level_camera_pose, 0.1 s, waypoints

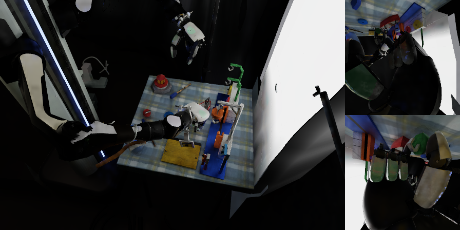R 54 783 548, -41 75 51, -79 -2 -61, 35, tips 49 108 69, 59 54 81, 27 85 -4, 45 78 -12, 57 81 -32. L 44 659 821, -45 49 -75, 88 10 -46, 56, tips 35 -114 75, 40 -36 83, 18 -76 6, 34 -76 -8, 48 -75 -21. Camera 815, 0 79 61, 100 0 0
R514696387459575551421498439035t500500500i500500500m500500500r500500500l500500500 L511665455455549425588510454056t500500500i500500500m500500500r500500500l500500500

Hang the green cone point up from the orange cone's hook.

R513693386473576558408496462020 L511665455455550426588510454061
